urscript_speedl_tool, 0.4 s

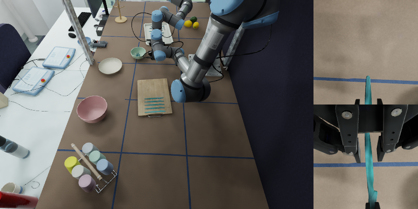R 0 901 1179, -1 100 0, -100 -1 4, 10. L 0 905 1096, 1 93 38, -100 1 0, 28. Camera 994, 0 82 57, 100 0 0

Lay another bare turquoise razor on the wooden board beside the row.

speedl(in_tool([0.000, 0.000, 0.000, 0.00, 0.00, 0.00]), a=5) # right
rq_move(255) # right
speedl(in_tool([0.000, 0.000, 0.000, -0.02, 0.00, -0.04]), a=5) # left
rq_move(255) # left
